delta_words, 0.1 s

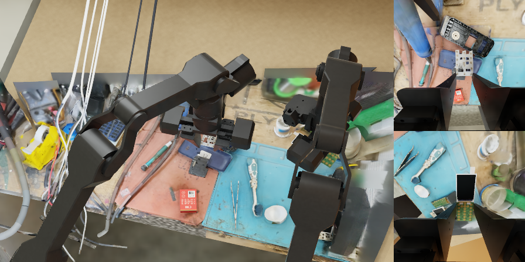R 251 1117 697, 0 100 -1, 62 0 79, 31. L 21 1151 732, 0 100 1, 97 0 -24, 29. Camera 1219, 0 83 56, 100 0 0

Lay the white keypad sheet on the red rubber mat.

R right 0 tipaway 0 close 6 L left 24 down 3 near 18 ccw 5 close 3
